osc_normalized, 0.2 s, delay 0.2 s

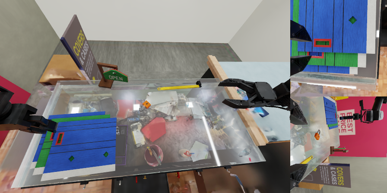R 371 -331 316, 23 95 -21, 97 -23 -1, 80. L 277 348 235, 0 0 -100, -4 100 0, 30. Camera 164 26 656, 50 -10 -86, -8 -99 7

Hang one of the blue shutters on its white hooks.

[0.000, 0.000, 0.000, 0.000, 0.000, 0.000, -0.56, -0.089, 0.011, -0.071, 0.011, 0.006, -0.012, 0.43]
